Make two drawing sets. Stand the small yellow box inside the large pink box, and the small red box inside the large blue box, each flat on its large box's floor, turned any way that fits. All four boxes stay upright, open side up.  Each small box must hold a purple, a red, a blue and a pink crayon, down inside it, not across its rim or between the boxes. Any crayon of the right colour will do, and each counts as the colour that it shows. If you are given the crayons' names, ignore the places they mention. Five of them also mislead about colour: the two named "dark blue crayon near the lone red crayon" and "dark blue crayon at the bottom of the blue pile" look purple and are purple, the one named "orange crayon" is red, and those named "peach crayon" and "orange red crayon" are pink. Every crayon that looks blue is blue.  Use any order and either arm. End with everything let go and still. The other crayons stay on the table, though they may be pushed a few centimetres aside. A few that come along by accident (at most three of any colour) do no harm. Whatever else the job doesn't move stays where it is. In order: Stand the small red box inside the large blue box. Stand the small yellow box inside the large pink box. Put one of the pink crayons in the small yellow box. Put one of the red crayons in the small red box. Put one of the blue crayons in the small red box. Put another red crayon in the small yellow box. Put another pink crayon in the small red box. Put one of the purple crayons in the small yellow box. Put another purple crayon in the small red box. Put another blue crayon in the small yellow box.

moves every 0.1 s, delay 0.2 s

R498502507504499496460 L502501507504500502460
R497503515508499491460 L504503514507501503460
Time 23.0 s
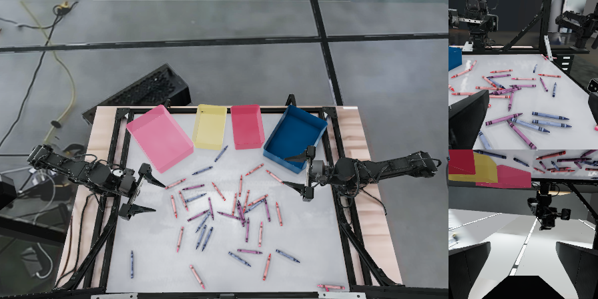C565 R550712331403512520481509402080 L448712308595511472472494404080

R494506526516496483460 L509506528515502506460
R493509533521494477478 L512510537521504509478
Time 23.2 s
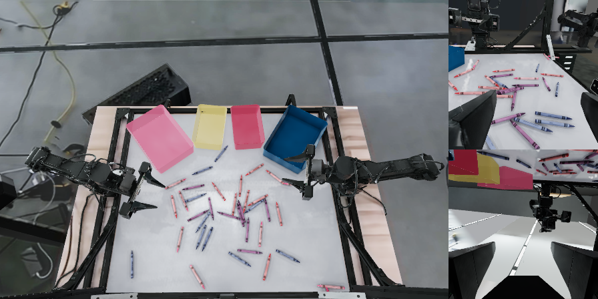C565 R549713335404519521483518403042 L449713313595516473473499404042

R492509536523490474490 L514510547527506513490
R493510535523489473500 L515511553531508515500
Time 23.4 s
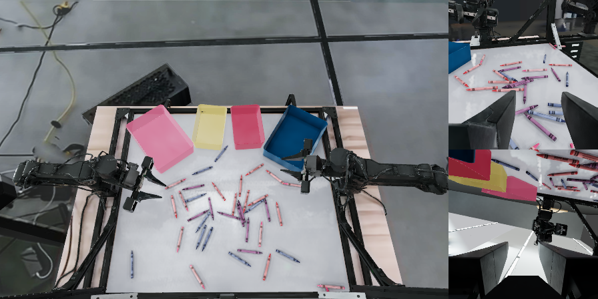C565 R548715340406528520489530405029 L451714318593524473471509405028

R494510534522486473500 L515512554532511516500
R494510533521485473500 L514512552531513516500
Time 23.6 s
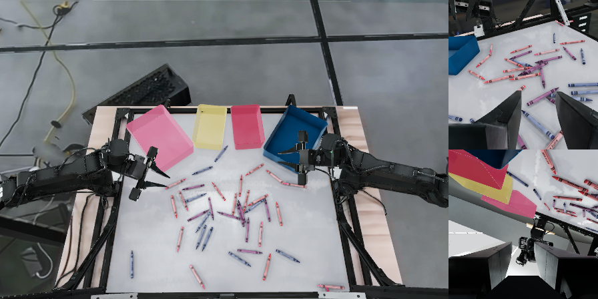C565 R546717347412543519504546411027 L454716328589539475464525410027

R494510534520483473500 L514511550529515517500
R494510533518481473500 L513512550528516519500
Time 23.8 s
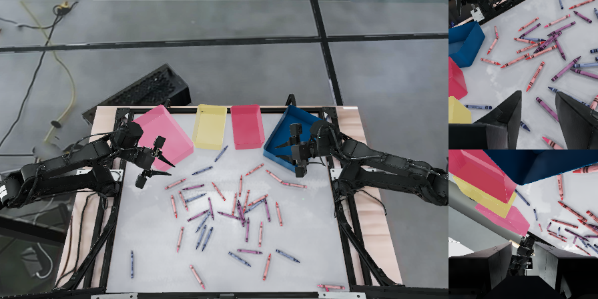C565 R545721353420557517523555420027 L457719339580555478452538421027

R495509533516479474500 L513511550526518519500
R496509532515478474500 L512511550525519519500
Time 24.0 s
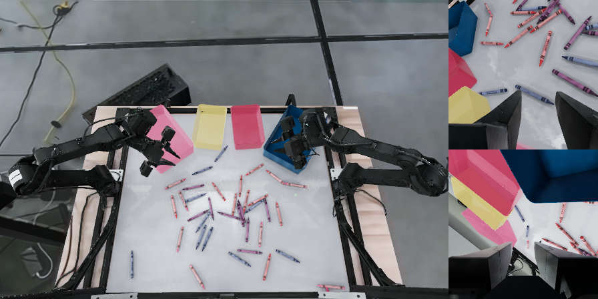C565 R544723360430570515543558431027 L460722349570569482439545435027

R496510532513477475500 L512511551523522520500
R495509533512476475500 L513511551522523521500
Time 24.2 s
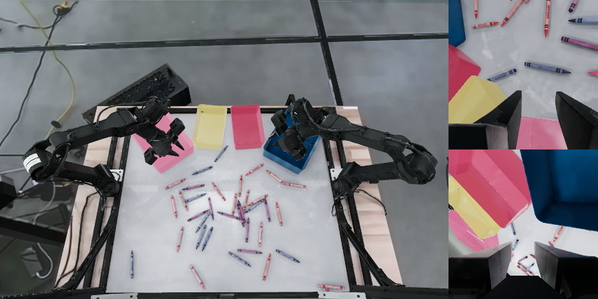C565 R544726368444582511568553449027 L463724361554583487422544457027

R495509535509474475500 L513511553519524521500
R495509534507473475500 L513511555517524521500
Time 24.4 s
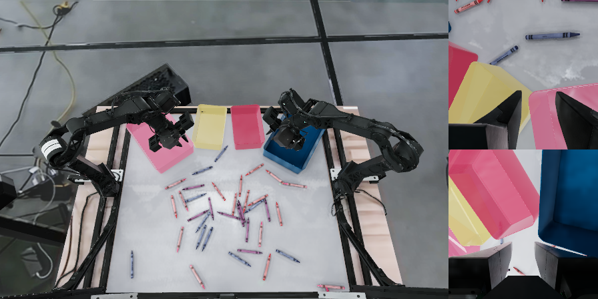C565 R543728373453588509580546461027 L464726369543590490412539472027

R496511537504472476500 L512512552513522520500
R495513538503472477500 L512513548511520518500
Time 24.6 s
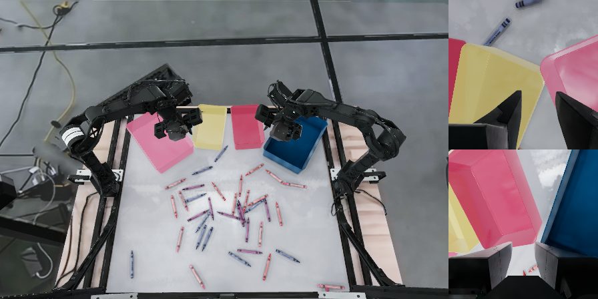C565 R543730380468594506593533481027 L467729380529596495404528491027

R496516532501481484500 L509515536507513512500
R496518525500489491500 L507517527503507507500
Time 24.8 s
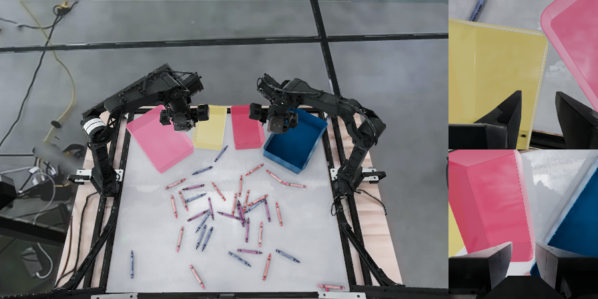C565 R543733387482598502598518500027 L469731390516599499401516507027

R497511513500496497500 L503511514501502503500
R499503505 L501504504
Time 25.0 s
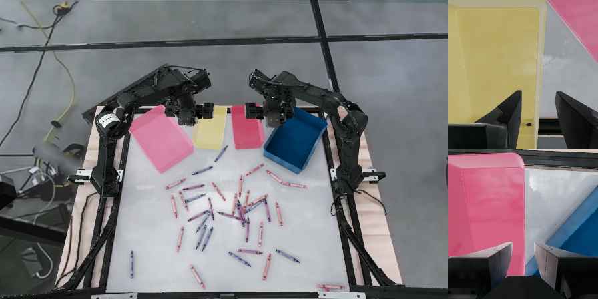C565 R542737393489599501599511509027 L471735396510599501401510513027

hold
hold
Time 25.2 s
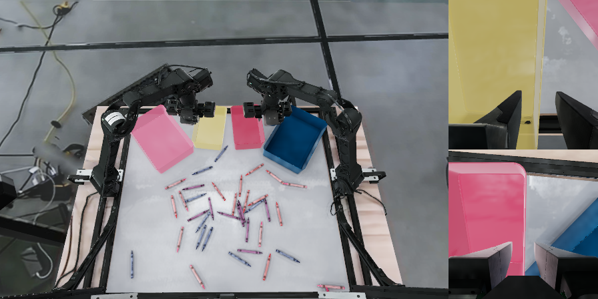C565 R542738394490599501599510511027 L471736397509600501401509513027

hold
hold
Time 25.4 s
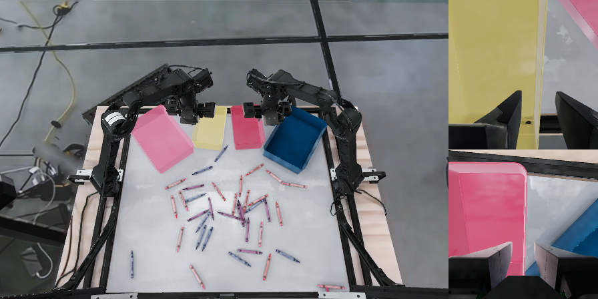C565 R542737394490599501599510511027 L471736397509600501401509513027

R498512501 L501513501
R495524502 L501526502
R495526501500500500492 L501526502500500499491
R497520500500499500492 L501521501499500499491
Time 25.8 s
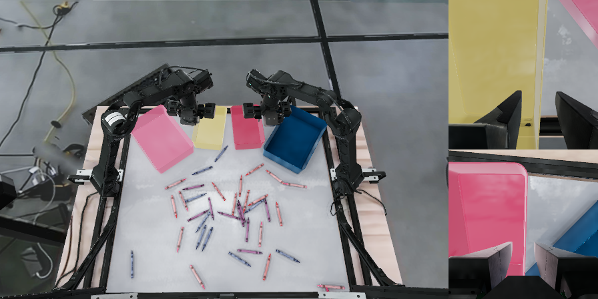C565 R541742394490599501599510511027 L471741397510600501401509513027

R499511500500500500477 L501511501499500500477
R500506500500500500481 L501505500500500500481
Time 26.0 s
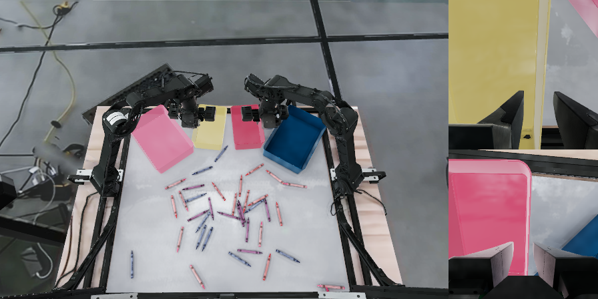C565 R540746394489599501599510511020 L471745397510599501401510513019

R500501500500500500492 L500502500500500500492
hold
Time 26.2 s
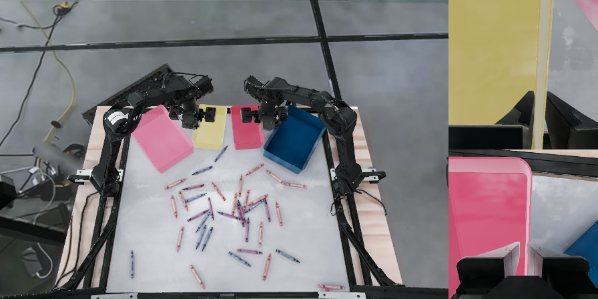C565 R540747394489599501599511511002 L471746397510599500401510513002

hold
hold
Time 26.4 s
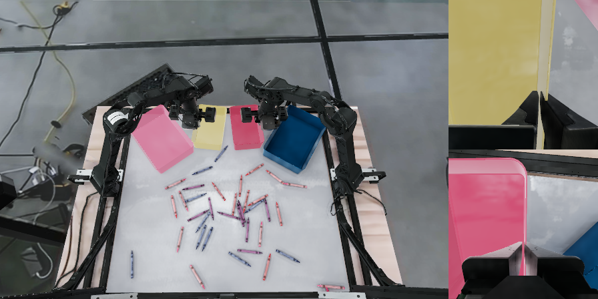C565 R540747394489599501599511511002 L471746397511599500401510513002

R500487499 L499487500
R500473499 L499474499
R501461499 L500460499
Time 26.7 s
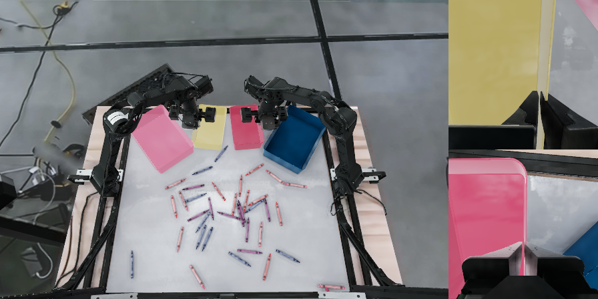C565 R540746394489599501599511511002 L471745397510599500401510513002

R501455500 L499454500
R501460500 L499459499
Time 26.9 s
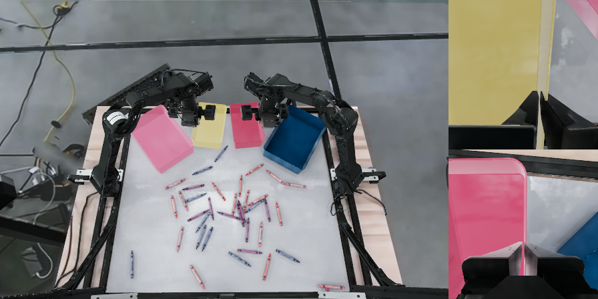C565 R541738394490600501599510511002 L471738397510600500401510513002

R501466499 L499466499
R500482500 L500482500
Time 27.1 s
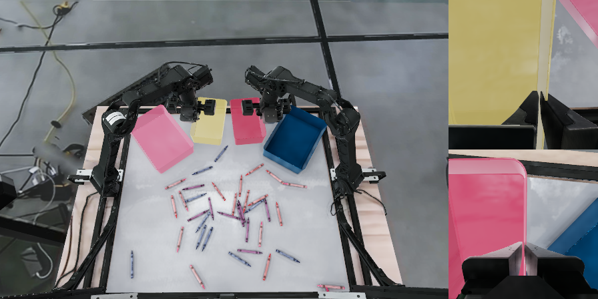C565 R541730394490599501599510511002 L471729397510600500401510513002

R499493500 L500494500
R500500501
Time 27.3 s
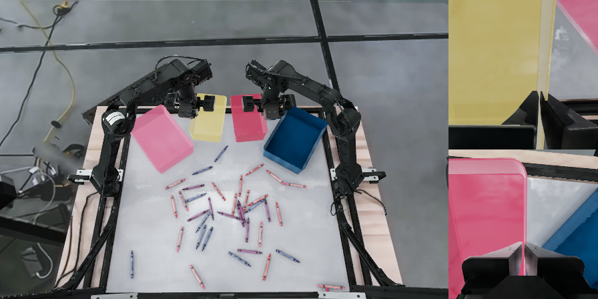C565 R541725394490599501599510511002 L471724397510599500401510513002

hold
hold
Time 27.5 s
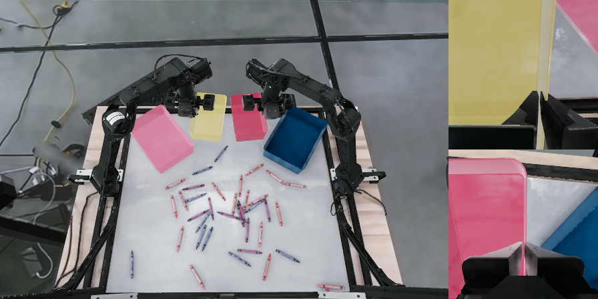C565 R541725394490599501599510511002 L471724397510599500401510513002

hold
hold
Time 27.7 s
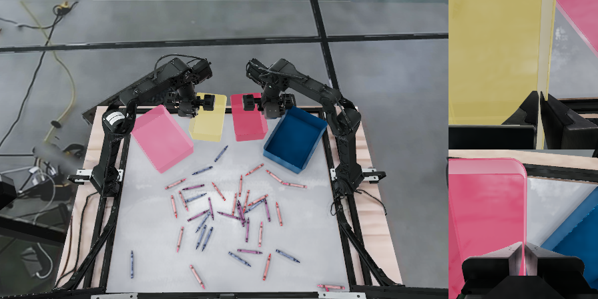C565 R542725393490599501599510510002 L470724396510600500401510513002

R515499492500505500499 L488495494500497500499
R530498484499510500499 L476491488500494500499
R547496476499516500499 L460492481500486500499
R557495472500520500499 L450494477500480500499
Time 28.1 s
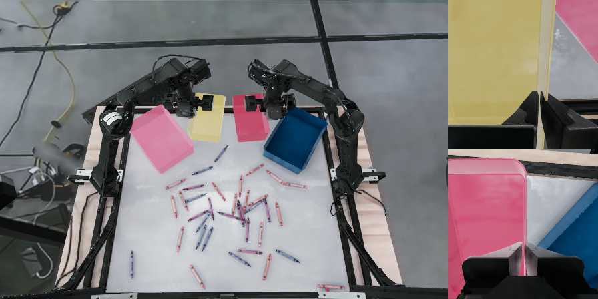C565 R546725391490599501599510505002 L466722394510600500401510510002

R561494469500523500499 L446497474499477501499
R561494469500525500499 L446498475499475500499
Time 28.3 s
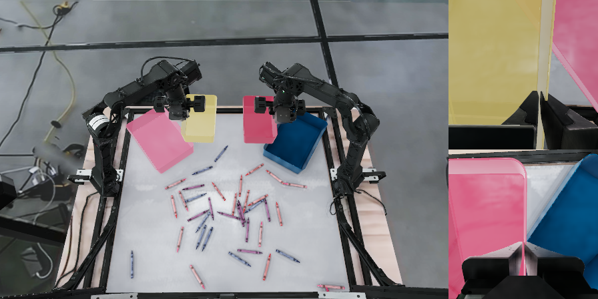C565 R557723385490599502599510492002 L457721390510599502401510497002

R561498469500524500499 L447498475499475500499
R561502469500523500499 L447498475500475500499
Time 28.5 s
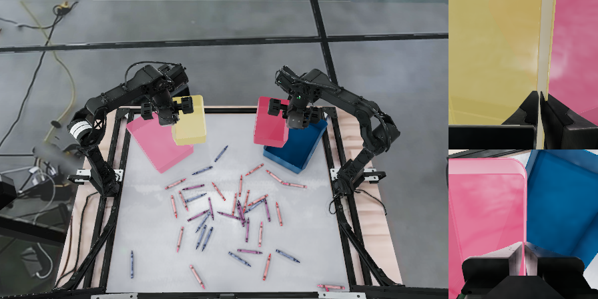C565 R572721377491599505595510470002 L443720384509600504404509475002

R543525479500519501499 L449509475500476500499
R524547488500515501499 L452520477500476499499
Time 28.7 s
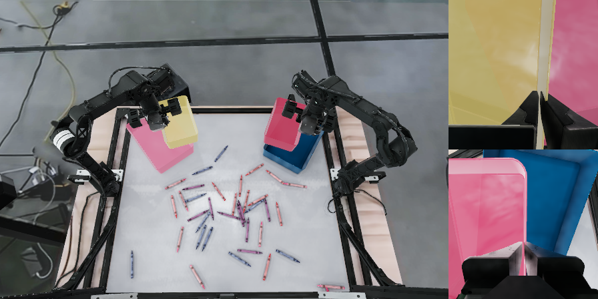C565 R583723371492600506589510456002 L433719379508600506409509459002

R509551496500508500499 L470536486499482500499
R502544501 L488546495500489500499
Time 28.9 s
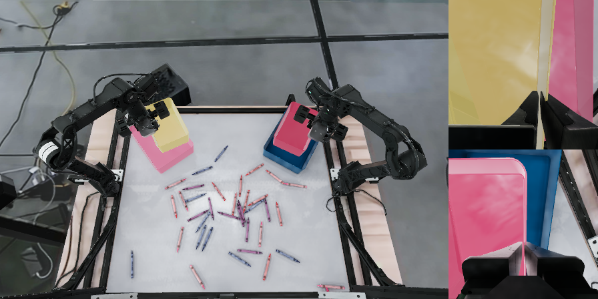C565 R586731370492599507586510450002 L426723375507600507415510448002

R499532502 L499544500500496500499
R499524501 L500538501
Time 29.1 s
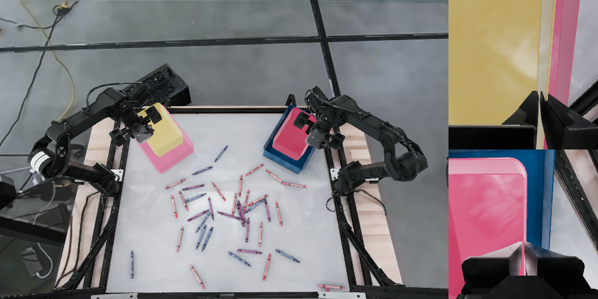C565 R587739369492599507584510447002 L423731374507600507420510441002

R500512501500500500514 L500527501
R501505500500500500514 L500520500
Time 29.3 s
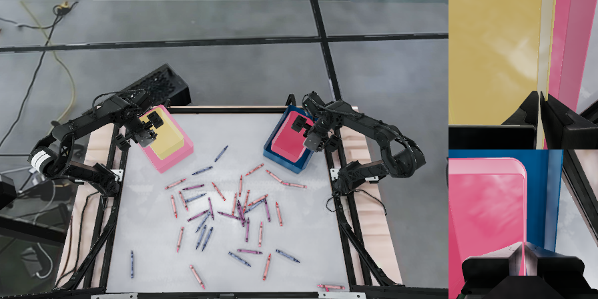C565 R587744370492599507585511448002 L423739374507600507420510440002

R500500501500500500511 L501510500500500499514
L500505500500500500514
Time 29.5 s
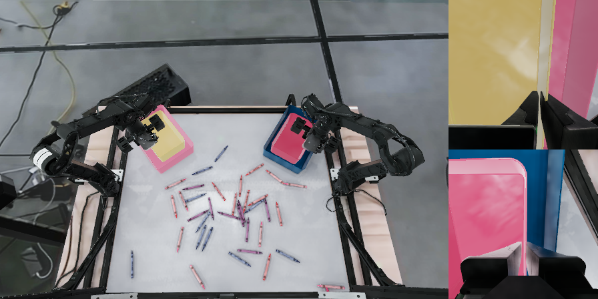C565 R587746369492599507584510447014 L423744374507599507420510440003

L500501500500500500511
hold
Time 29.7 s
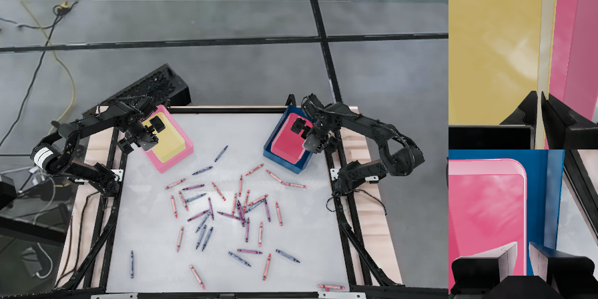C565 R587746370492599507584510447015 L423744374507599507421510440013

hold
hold
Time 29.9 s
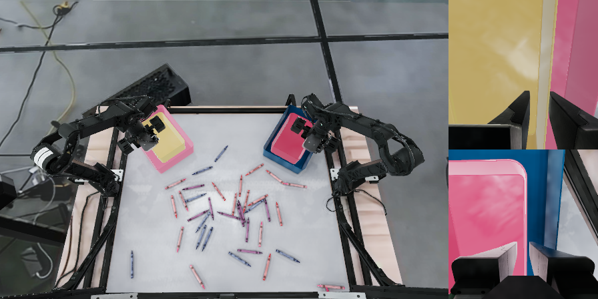C565 R587746370492599507584510447015 L423744374507599507421510440014

R496485498501500500511 L504487492500500500511
R493470496500500500511 L510471485500500500511
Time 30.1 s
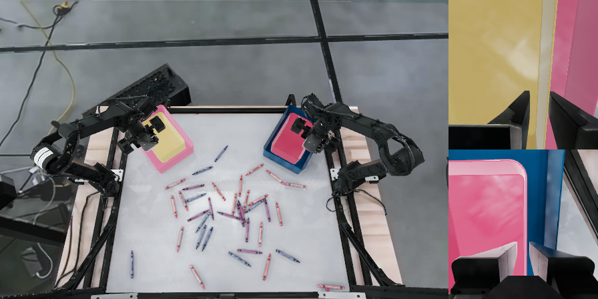C565 R587746370492599507584510447015 L423744374507599507421510440014

R475464491499502500507 L518472475498486499507
R460466486499505501500 L522481468496473499500
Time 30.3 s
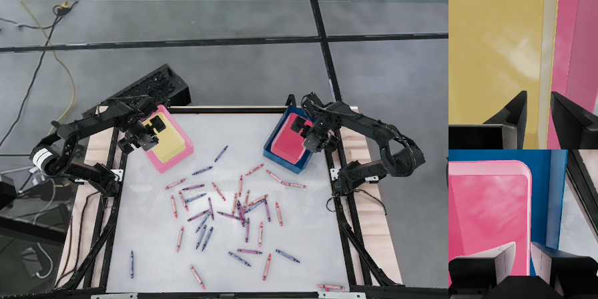C565 R585740369492599507585511448025 L425739372507599507420510441024

R446478481498511500500 L523491467496464499500
R442489480497516499500 L521495469496462500500
